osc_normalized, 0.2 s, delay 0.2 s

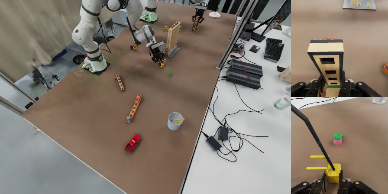R 504 -240 32, 70 -38 -61, -48 -88 -1, 25. L 583 501 76, 1 -70 -71, -100 -2 1, 32. Camera 850 -1135 850, -29 50 -82, 87 49 -1

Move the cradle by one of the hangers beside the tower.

[0.000, 0.000, 0.000, 0.000, 0.000, 0.000, 1.00, 0.003, -0.001, -0.019, 0.000, 0.000, 0.000, 1.00]
